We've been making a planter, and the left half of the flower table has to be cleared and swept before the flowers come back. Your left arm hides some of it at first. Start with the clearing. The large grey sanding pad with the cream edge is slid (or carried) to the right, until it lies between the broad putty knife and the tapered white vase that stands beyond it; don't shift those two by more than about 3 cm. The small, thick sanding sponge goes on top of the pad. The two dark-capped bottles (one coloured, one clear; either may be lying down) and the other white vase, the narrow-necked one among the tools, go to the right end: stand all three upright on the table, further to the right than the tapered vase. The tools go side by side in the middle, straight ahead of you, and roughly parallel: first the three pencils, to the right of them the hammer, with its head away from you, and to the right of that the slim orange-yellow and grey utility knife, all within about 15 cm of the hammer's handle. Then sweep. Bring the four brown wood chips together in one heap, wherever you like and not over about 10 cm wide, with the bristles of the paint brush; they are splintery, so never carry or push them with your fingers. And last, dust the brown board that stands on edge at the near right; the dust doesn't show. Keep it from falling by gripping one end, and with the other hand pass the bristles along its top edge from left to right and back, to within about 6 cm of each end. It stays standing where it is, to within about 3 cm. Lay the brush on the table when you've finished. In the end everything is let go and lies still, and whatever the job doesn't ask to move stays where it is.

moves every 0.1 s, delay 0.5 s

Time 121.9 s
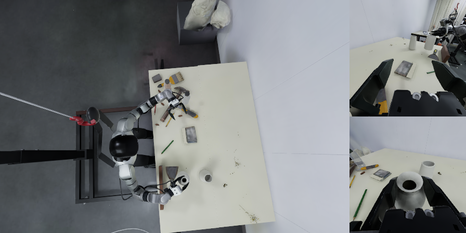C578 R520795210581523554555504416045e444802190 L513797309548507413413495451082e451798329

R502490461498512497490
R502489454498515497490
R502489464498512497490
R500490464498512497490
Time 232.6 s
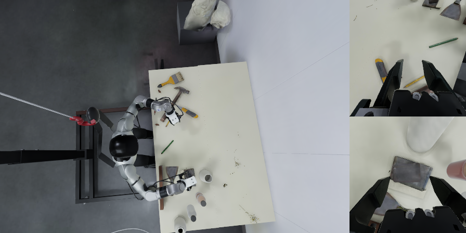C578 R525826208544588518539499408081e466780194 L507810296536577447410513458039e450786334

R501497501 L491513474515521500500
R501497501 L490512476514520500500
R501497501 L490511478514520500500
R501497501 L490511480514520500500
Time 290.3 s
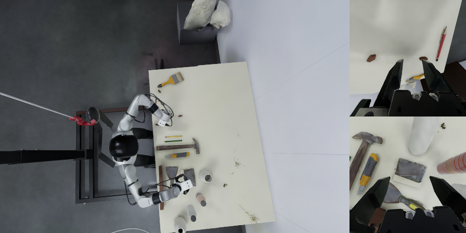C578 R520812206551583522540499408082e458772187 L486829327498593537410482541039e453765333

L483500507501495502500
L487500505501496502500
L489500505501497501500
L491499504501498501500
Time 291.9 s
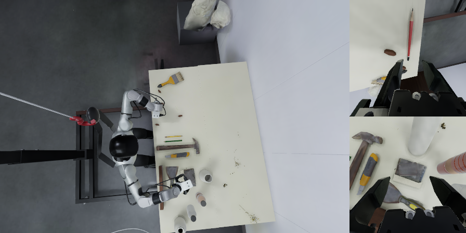C578 R520812206551583522540499408082e458772187 L467828341482592535403479507039e438763339

hold
hold
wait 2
L499502494
L499504487
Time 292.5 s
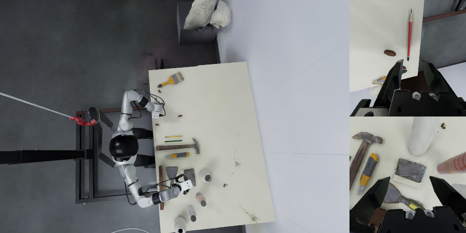C578 R520812206551583522540499408082e458772187 L467828340483592536403478509039e438763339

L498515489
L498524493
L497527499
L496525501
L497518503
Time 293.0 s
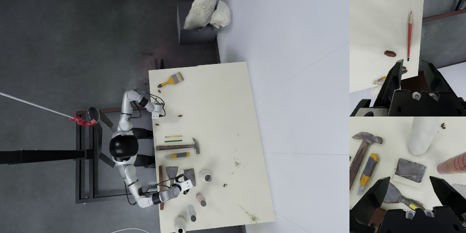C578 R520812206551583522540499408082e458772187 L467828339483592536403478510039e438764339

L498513503
L498510503
L497510502
L496512503
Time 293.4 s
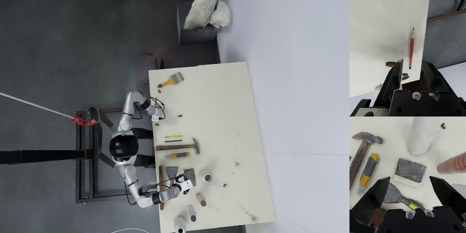C578 R520812206551583522540499408082e458772187 L466837337484592536403478512039e443766338

L494513503
L493512502499500501463
L494511502499500501463
L488508501499500503478
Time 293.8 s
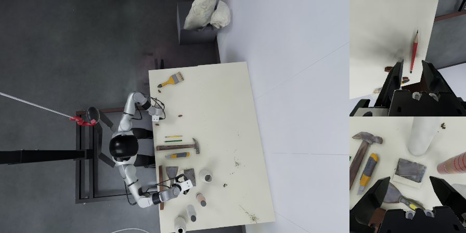C578 R520812206551583522540499408082e458772187 L466839337484592536403479510037e444768338

L492506501500500502495
L491505501500500503495
L492505502500500503495
L492502501
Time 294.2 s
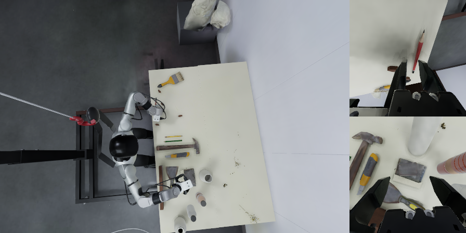C578 R520812206551583522540499408082e458772187 L468839337486592536402481510015e445768338

L492498501
L492491502
L494484501
L498479500
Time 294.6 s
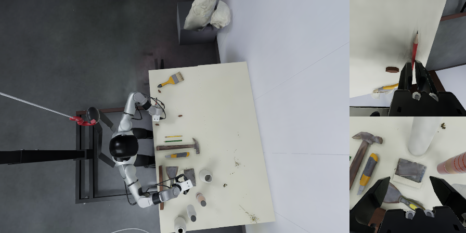C578 R520812206551583522540499408082e458772187 L467840337486592536402481509006e444768338

L498478499
L500485499
L500493499
hold
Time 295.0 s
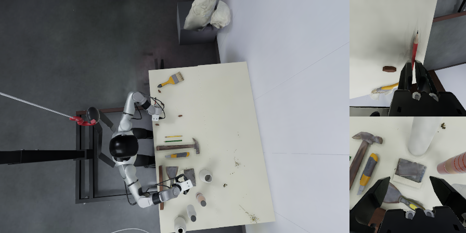C578 R520812206551583522540499408082e458772187 L466837338484592536403479509006e442767338

hold
hold
hold
hold
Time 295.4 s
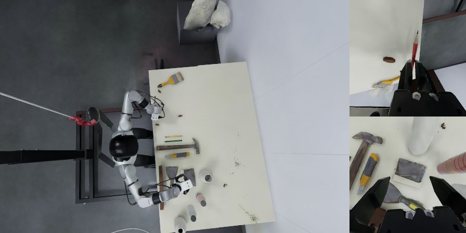C578 R520812206551583522540499408082e458772187 L465831338483592536403478509006e439765339

hold
L505499497500503500495
L509497494500506500495
L518494488499512499495
L524492484499517499495
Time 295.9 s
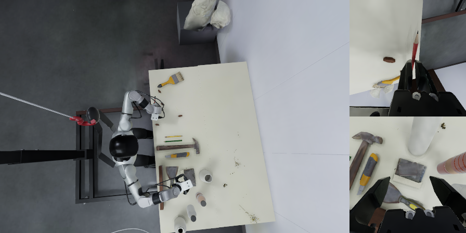C578 R520812206551583522540499408082e458772187 L465831338483592536403478510006e439765339

L528491480499521499495
L528491479500522499495
L527492478500522499495
L525494477500522500495
L524495476499522500495
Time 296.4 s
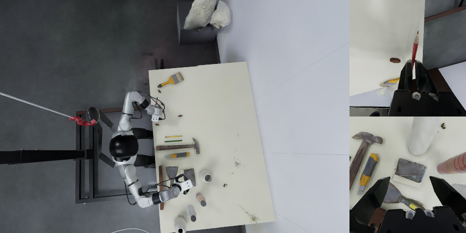C578 R520812206551583522540499408082e458772187 L469830335487592537404479520006e442764338

L524495475499522500495
L523495474499522499495
L523495472499522498495e518492485
L521495471499522498495e517491484
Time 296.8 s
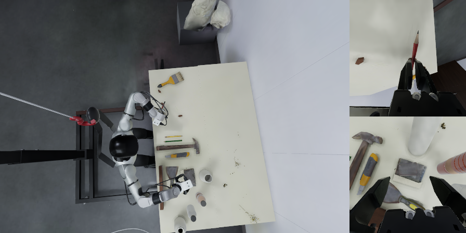C578 R520812206551583522540499408082e458772187 L478827327498593538413479546006e448764335

L518498472500522500495
L514501473500521502495
L516499472500521500495
L517499471499521498495
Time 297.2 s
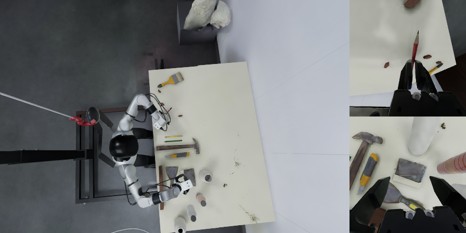C578 R520812206551583522540499408082e458772187 L486826317508593536430480568006e454763331

L517499469499522498495
L515502471500521498495
L514504473500520498495
L512508477500518498495
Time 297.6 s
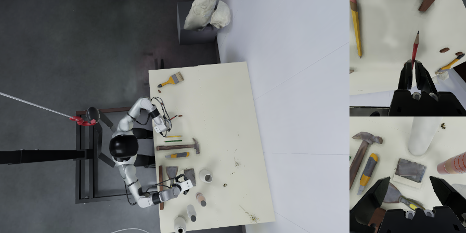C578 R520812206551583522540499408082e458772187 L492825307517593532451480585006e460761326

L509513480501516499495
L507517485501511499495
L505518491501507499495
L504515496501504499495
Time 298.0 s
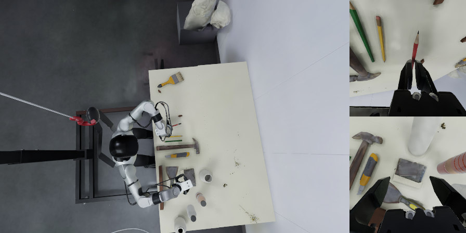C578 R520812206551583522540499408082e458772187 L496826297526593526476480595006e465761320

L504512499
L503510500
L503509501
L503509500
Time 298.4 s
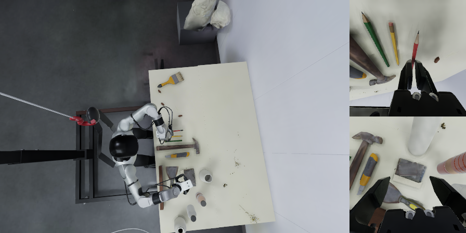C578 R520812206551583522540499408082e458772187 L498832290531593521495479598006e469764315

L502506500
L502506500
L502506500
L502507500
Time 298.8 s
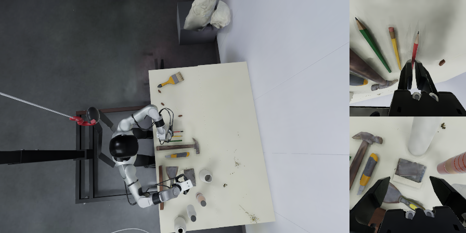C578 R520812206551583522540499408082e458772187 L499836289532592521497479598006e470767314

L502504501500499500519
L501502501500499500519
L500502500499500501514
L498503498
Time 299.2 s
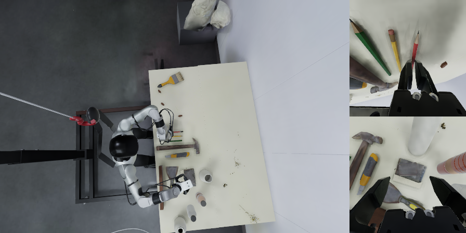C578 R520812206551583522540499408082e458772187 L499839289532592521497479598006e470768314

L498503498
L498503498
L498503498
L498503498
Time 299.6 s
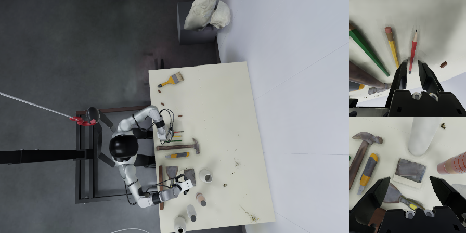C578 R520812206551583522540499408082e458772187 L500839290533592523496478597022e471769313

L498503498
L498503498
L498503498
L498503499
L498503499
L498503498
L498503498
L498503498
L498503498
L498503498
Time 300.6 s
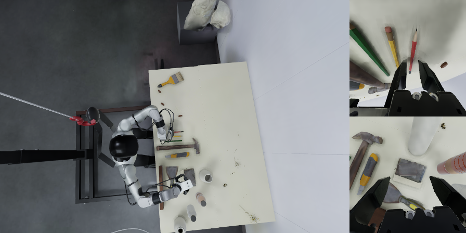C578 R520812206551583522540499408082e458772187 L500839290533592522496478598022e470769314

L498503498
L498503498
L497494498
L496484497
L496472499498496500500
L496466500496492500500
L499473505492486501527
L501482508490482501527
L503490512489479500516
L507492514489477498500
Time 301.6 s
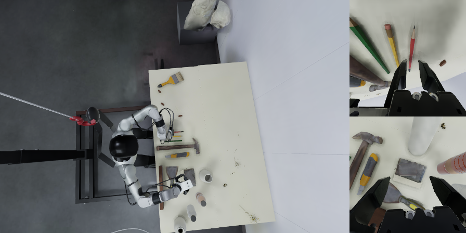C578 R520812206551583522540499408082e458772187 L500836290533592522496479598023e470767315

L508495515488477498500
L507497516488478498500
L507498517488478498500
L508498518489477497500
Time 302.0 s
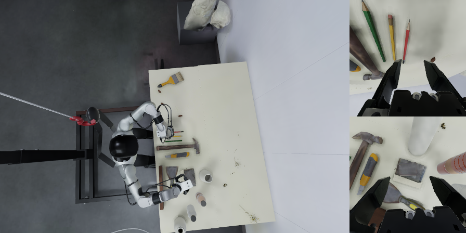C578 R520812206551583522540499408082e458772187 L500827293529594519478487597049e466763320

L508499519489477497500
L508499519489477496500
L507500520489477496500e489508512
L507500520489477496500e489508511
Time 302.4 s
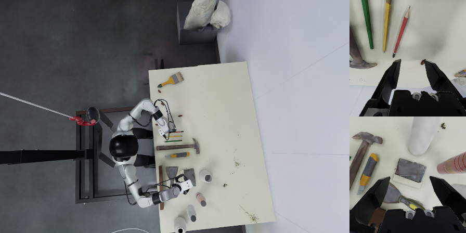C578 R520812206551583522540499408082e458772187 L501826300527595516455497589049e463763324

L508499521489477495500
L508497520489478494500
L506499522490477495500
L505500522490477495500
